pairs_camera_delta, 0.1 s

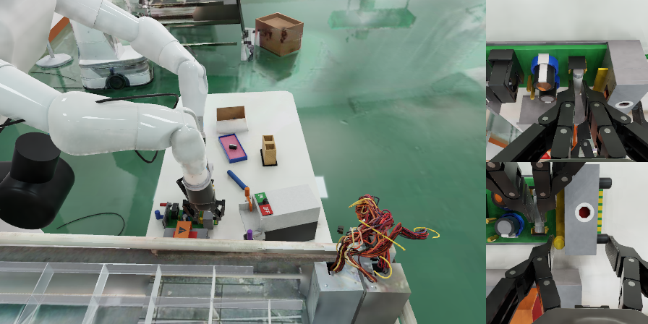R -106 179 1095, 5 58 82, 100 -1 -5, 54. L -148 158 1125, 0 99 14, 100 0 -3, 8. Camera 876, -1 -77 -64

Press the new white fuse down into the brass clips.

R: position x=+0 y=+0 z=+0 grip=-12 | L: position x=-1 y=+4 z=+4 rotation rx=+0.0 ry=-0.1 rz=+0.0 grip=-8
